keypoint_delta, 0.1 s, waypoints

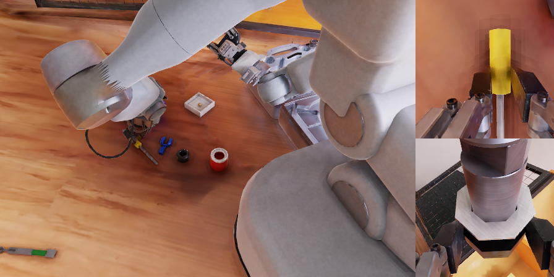R -8 550 956, -70 -41 58, 61 -77 18, 52. L -232 846 727, -26 93 28, 73 0 68, 18. Camera 867, 0 75 66, 100 0 0

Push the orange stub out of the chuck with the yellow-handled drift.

R497497506529464513480529497 L499507498487499491513499515
